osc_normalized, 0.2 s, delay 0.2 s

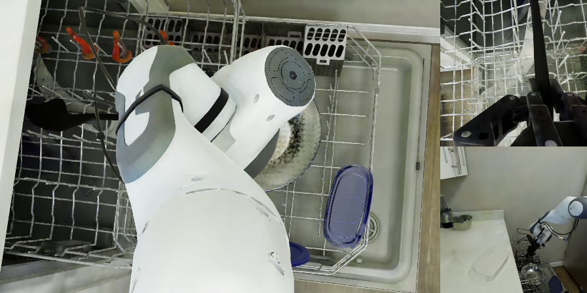R 597 186 -215, -1 54 -84, 98 -15 -12, 18. Camera 443 -8 697, 13 13 -98, 1 -99 -13

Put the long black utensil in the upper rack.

[0.018, 0.028, -0.118, -0.002, -0.003, -0.005, 1.00]
